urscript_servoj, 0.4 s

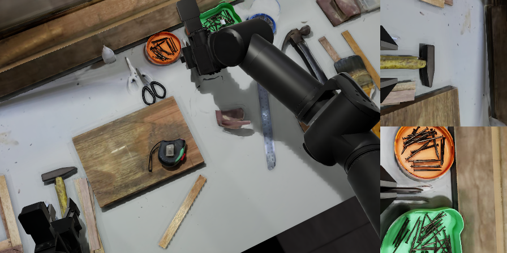R joints -55 -17 44 -47 -76 52 -38, 621 -206 29, 42 -5 -91, -10 -99 1, 8. L joints -16 72 -57 -121 76 9 40, 397 258 55, 70 -10 -71, -14 -99 0, 38. Camera 204 15 968, 25 -13 -96, -45 -89 0
servoj([-0.9568, -0.3017, 0.7628, -0.8217, -1.3313, 0.9093, -0.6686]) # right
rq_move(235) # right
servoj([-0.2748, 1.2522, -1.0034, -2.1069, 1.3349, 0.1629, 0.7020]) # left
rq_move(164) # left

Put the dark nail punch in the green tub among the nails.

servoj([-1.0076, -0.3981, 0.8521, -1.0019, -1.2719, 1.0498, -0.5747]) # right
rq_move(255) # right
rq_move(165) # left
